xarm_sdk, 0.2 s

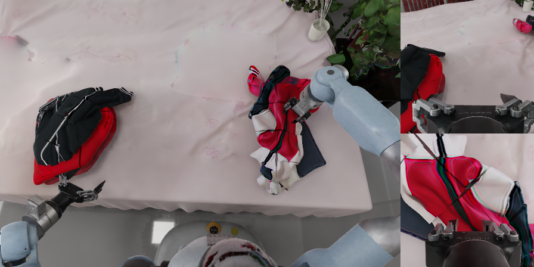R 562 -275 173, 8 8 -99, 70 71 11, 45. L 296 444 216, 74 -32 -60, -39 -92 0, 104. Camera 122 59 1127, 35 1 -94, 4 -100 0
right.set_servo_cartesian([562.0, -274.8, 173.1, 173.7, 0.2, 135.3])
right.set_gripper_position(372)
left.set_servo_cartesian([295.8, 444.3, 216.3, 179.7, -53.1, -22.9])
left.set_gripper_position(850)

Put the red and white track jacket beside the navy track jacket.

right.set_servo_cartesian([560.0, -274.9, 165.1, 173.8, -0.1, 135.2])
right.set_gripper_position(370)
